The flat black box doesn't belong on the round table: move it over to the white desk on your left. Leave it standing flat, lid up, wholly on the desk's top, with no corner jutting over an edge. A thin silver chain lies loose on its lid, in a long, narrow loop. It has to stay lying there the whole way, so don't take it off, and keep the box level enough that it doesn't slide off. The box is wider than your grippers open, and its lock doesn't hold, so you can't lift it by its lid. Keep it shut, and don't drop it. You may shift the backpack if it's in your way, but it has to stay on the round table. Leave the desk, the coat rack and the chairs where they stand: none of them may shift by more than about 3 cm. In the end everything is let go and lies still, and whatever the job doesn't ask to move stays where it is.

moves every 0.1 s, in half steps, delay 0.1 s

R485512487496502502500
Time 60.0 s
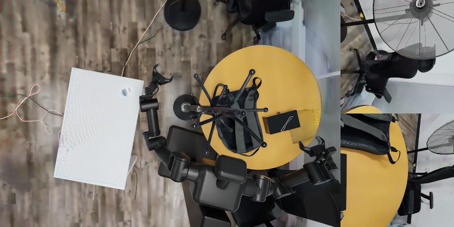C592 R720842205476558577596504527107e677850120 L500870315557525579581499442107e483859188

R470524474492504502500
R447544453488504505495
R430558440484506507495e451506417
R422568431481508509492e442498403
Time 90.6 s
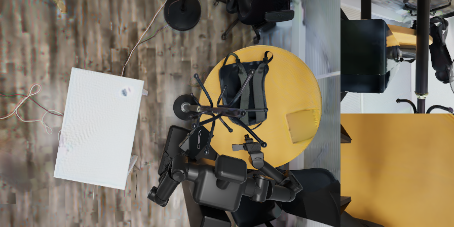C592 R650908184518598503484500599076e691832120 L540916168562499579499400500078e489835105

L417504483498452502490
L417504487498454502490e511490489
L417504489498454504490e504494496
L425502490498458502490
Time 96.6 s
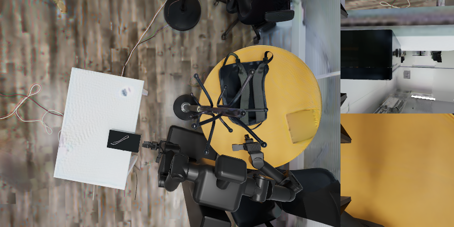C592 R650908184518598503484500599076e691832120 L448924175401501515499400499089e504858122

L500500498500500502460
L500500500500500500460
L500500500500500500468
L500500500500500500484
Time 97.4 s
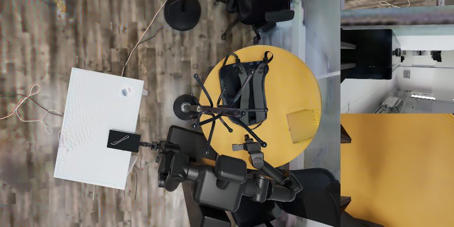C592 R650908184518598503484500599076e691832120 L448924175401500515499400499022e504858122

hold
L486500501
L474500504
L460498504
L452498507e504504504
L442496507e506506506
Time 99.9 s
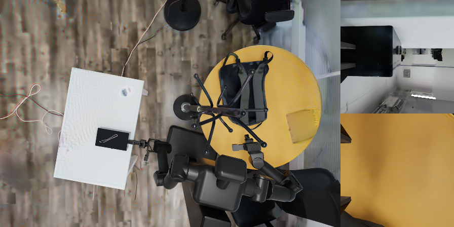C592 R650908184518598503484500599076e691832120 L426923178401499515500400499022e500859125

L587492483498500498519
L589484485500502498540
L585476485500502498540
L569478488500502496540
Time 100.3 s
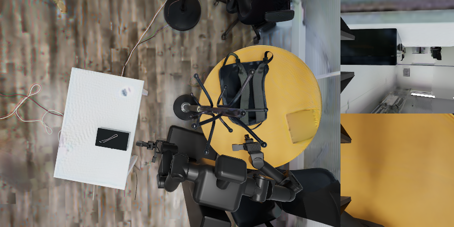C592 R650908184518598503484500599076e691832120 L442919176401499515501400499057e503857121

L554484491500502496540
L530494492498500498528
L514502493498498498515
L508502496
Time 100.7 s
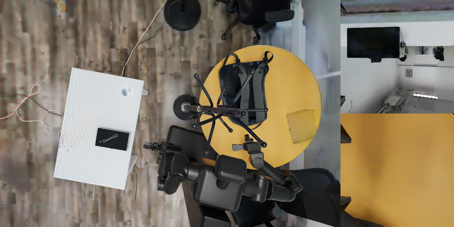C592 R650908184518598503484500599076e691832120 L450916175402500517500400499105e503855117

L508502496
L506502498
L504502498
hold
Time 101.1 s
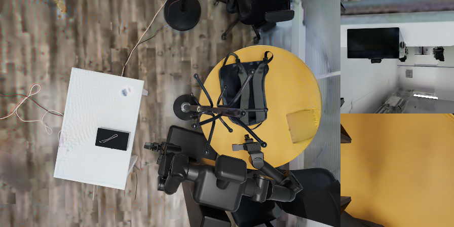C592 R650908184518598503484500599076e691832120 L451917174402500517500400500107e503854117

hold
hold
hold
hold
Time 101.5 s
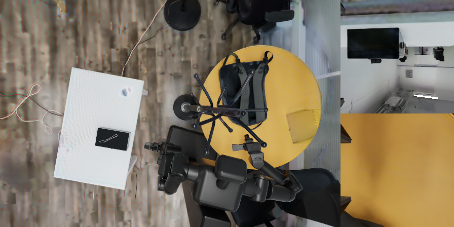C592 R650908184518598503484500599076e691832120 L451917174402501517499400500107e503854117

hold
hold
hold
hold
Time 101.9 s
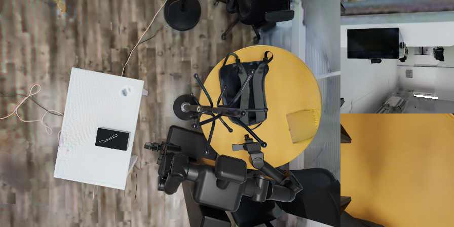C592 R650908184518598503484500599076e691832120 L451917174402501517499400500107e503854117

hold
hold
hold
hold
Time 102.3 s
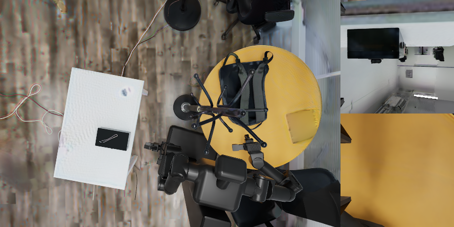C592 R650908184518598503484500599076e691832120 L451917174402501517499400500107e503854117

done
